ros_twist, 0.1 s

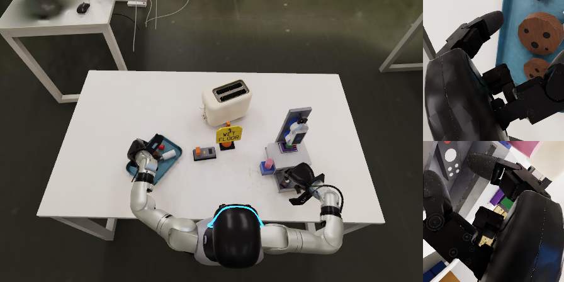R 253 -280 60, 15 -3 -99, 68 72 8, 33, tips 4 63 132, 2 106 128, -40 45 61. L 385 312 79, 36 -46 -82, -72 -69 7, 76, tips -9 -40 132, -10 -129 135, -41 -42 56. Camera -120 48 1046, 50 1 -87, 1 -100 0

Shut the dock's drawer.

right_twist: {linear: {x: -0.106, y: -0.024, z: -0.006}, angular: {x: 0.27, y: -0.08, z: -0.63}}
right_gripper: {position: 0.031}
right_thumb: {thumb_x: 0.000, thumb_y: 0.000, thumb_z: 0.000}
right_index: {index_x: 0.000, index_y: 0.000, index_z: 0.000}
right_middle: {middle_x: 0.000, middle_y: 0.000, middle_z: 0.000}
left_twist: {linear: {x: 0.000, y: 0.000, z: 0.000}, angular: {x: 0.00, y: 0.00, z: 0.00}}
left_gripper: {position: 0.080}
left_thumb: {thumb_x: 0.000, thumb_y: 0.000, thumb_z: 0.000}
left_index: {index_x: 0.000, index_y: 0.000, index_z: 0.000}
left_middle: {middle_x: 0.000, middle_y: 0.000, middle_z: 0.000}
